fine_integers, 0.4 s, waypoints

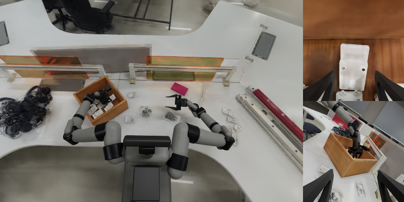R 365 -122 259, -1 100 7, 87 -2 50, 61. L 492 327 65, 35 -45 -82, -77 -63 1, 57. Camera -163 -9 1229, 48 -1 -88, 2 -100 2
36508,-12220,25909,-8684,-15234,-16168,6126,49180,32724,6509,25055,-11834,7702,5656

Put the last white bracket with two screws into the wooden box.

36502,-12215,25904,-8679,-15233,-16166,6238,48602,33310,17272,25162,-11859,7808,5765
